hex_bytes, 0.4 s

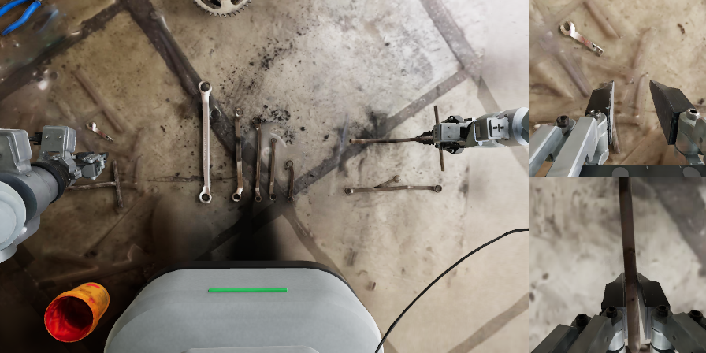R 475 766 69, -28 96 -2, -6 0 100, 10. L -321 637 21, 1 96 28, 100 0 -2, 30. Camera 789, 6 100 -4, 100 -6 0

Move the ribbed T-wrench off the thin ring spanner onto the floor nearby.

7F87F982F7FC8087FEB43800800800800800800B3C
